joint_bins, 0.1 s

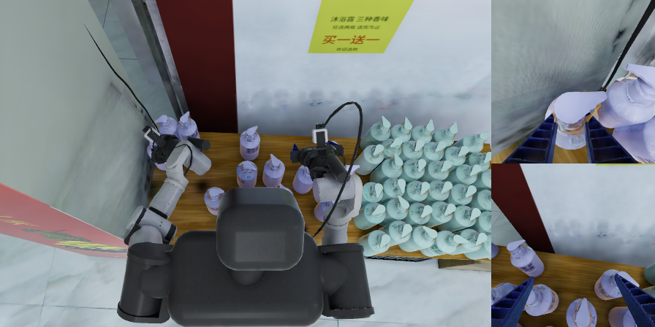R joints -11 -8 -7 -137 -15 88 -92, 438 -224 354, 79 12 -60, 15 -99 -1, 103. L joints -36 19 -23 -72 -22 84 4, 500 343 191, 45 64 -63, 82 -57 0, 32. Camera -40 3 1474, 34 -1 -94, -1 -100 0

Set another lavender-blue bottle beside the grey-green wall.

128 128 128 128 128 128 128 255 128 128 128 128 128 128 128 0
